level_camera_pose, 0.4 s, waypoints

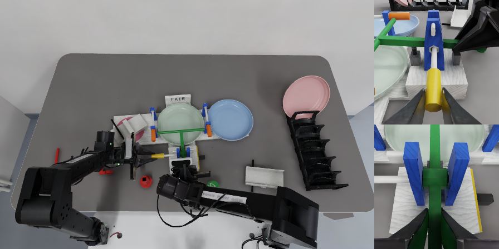R 0 819 219, -7 70 71, 100 0 9, 12. L -113 814 252, 95 31 9, 9 1 -100, 15. Camera 896, 1 90 43, 100 -1 0
R500705305493570571600500509012 L472704313595531509509501400015

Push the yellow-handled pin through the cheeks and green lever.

R500705305493570571600500509000 L475703313595531509509501400000
